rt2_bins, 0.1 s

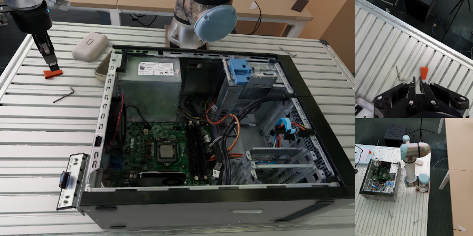R 239 -404 58, 0 0 -100, -88 -48 0, 14. Camera 735 -123 484, -59 11 -80, 5 99 10

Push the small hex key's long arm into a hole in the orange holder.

0 131 133 129 128 128 132 215
